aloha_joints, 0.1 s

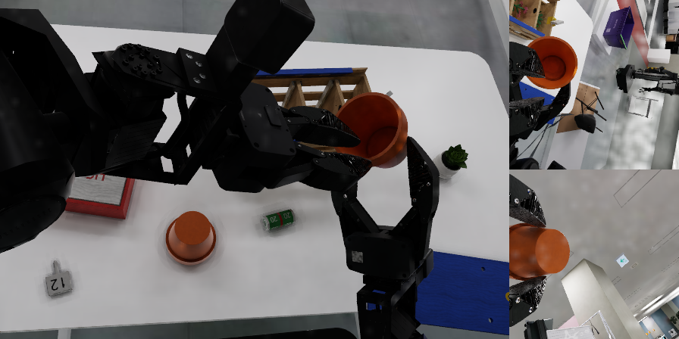R joints 6 -25 53 -122 -128 -27 51, 393 -45 314, 84 8 53, 36 65 -67, 67. L joints -101 76 -94 -134 91 27 -25, 349 15 361, 8 -91 -41, -98 -15 15, 25. Camera 151 209 735, 43 -20 -88, -10 -98 17
[-1.755, 1.319, -1.635, -2.337, 1.582, 0.472, -0.434, 0.28, 0.102, -0.444, 0.931, -2.136, -2.237, -0.464, 0.886, 0.75]

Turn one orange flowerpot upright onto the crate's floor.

[-1.741, 1.278, -1.644, -2.333, 1.585, 0.458, -0.397, 0.29, 0.102, -0.444, 0.931, -2.136, -2.237, -0.464, 0.886, 0.56]
